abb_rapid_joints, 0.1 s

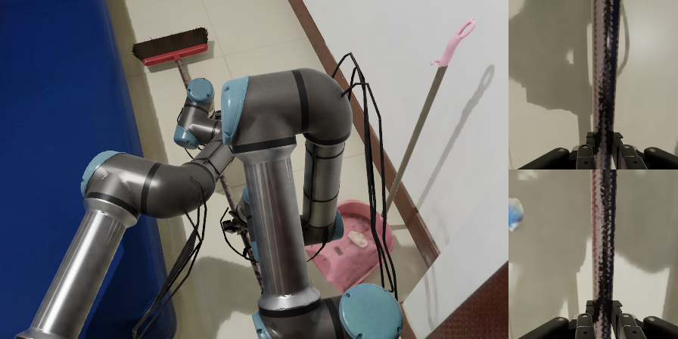R joints 83 -36 137 -202 -83 -5, 436 -135 131, 21 10 -97, 1 99 10, 21. L joints 56 -4 38 -140 -81 -34, 855 -128 96, 31 -3 -95, -1 100 -3, 22. Camera -196 37 1458, 52 -17 -84, -31 -95 0
T_ROB_R: MoveAbsJ [83.3,-36.0,136.7,-202.2,-83.0,-5.1], vmax, fine, tool0;
T_ROB_R: g_MoveTo 21.5;
T_ROB_L: MoveAbsJ [55.7,-4.2,37.7,-139.5,-81.5,-33.9], vmax, fine, tool0;
T_ROB_L: g_MoveTo 21.6;

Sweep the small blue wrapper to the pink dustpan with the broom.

T_ROB_R: MoveAbsJ [85.0,-18.5,130.0,-218.1,-83.3,-1.9], vmax, fine, tool0;
T_ROB_R: g_MoveTo 0.0;
T_ROB_L: MoveAbsJ [55.4,2.5,34.0,-146.2,-79.6,-32.1], vmax, fine, tool0;
T_ROB_L: g_MoveTo 0.1;
